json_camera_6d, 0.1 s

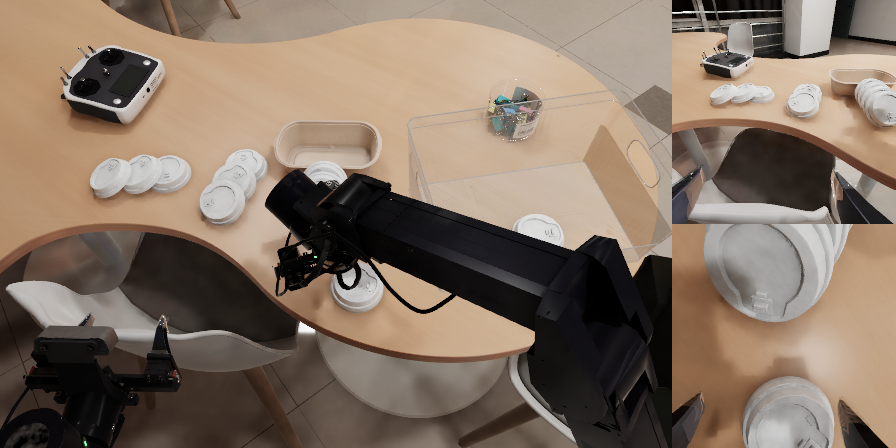R 4 54 748, 3 20 98, 95 -30 3, 87. L -263 127 624, 2 -72 70, 100 2 -1, 88. Camera 699, -5 -56 -83
{"right": {"position": [0.004, 0.054, 0.748], "rotation": [-0.297, -0.933, 0.202, 0.954, -0.298, 0.028], "gripper": 0.087}, "left": {"position": [-0.263, 0.127, 0.624], "rotation": [0.010, -0.697, -0.717, 1.000, 0.024, -0.010], "gripper": 0.088}}

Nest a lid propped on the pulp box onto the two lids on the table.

{"right": {"position": [-0.007, 0.035, 0.751], "rotation": [-0.236, -0.972, 0.017, 0.971, -0.236, -0.040], "gripper": 0.088}, "left": {"position": [-0.263, 0.127, 0.624], "rotation": [0.010, -0.696, -0.718, 1.000, 0.024, -0.010], "gripper": 0.088}}
